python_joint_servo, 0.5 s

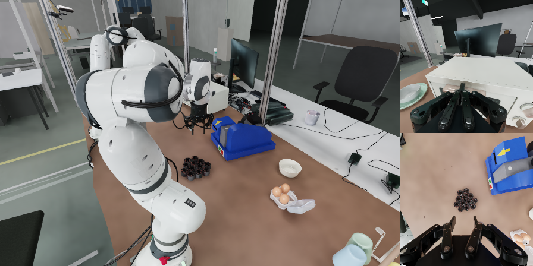R joints 22 -19 22 -137 12 124 -31, 314 -186 288, 3 10 -99, 94 -35 -1, 53. L joints 7 13 -18 -136 136 129 -154, 647 523 199, 88 38 -29, 40 -92 0, 0. Camera -126 -927 853, 43 71 -55, 86 -52 0
right.servo_j([0.388, -0.336, 0.385, -2.398, 0.206, 2.164, -0.547])
right.gripper.move(0.053)
left.servo_j([0.130, 0.229, -0.308, -2.379, 2.370, 2.251, -2.687])
left.gripper.move(0.000)

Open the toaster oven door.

right.servo_j([0.388, -0.336, 0.385, -2.398, 0.206, 2.162, -0.547])
left.servo_j([0.164, 0.309, -0.347, -2.358, 2.402, 2.195, -2.707])
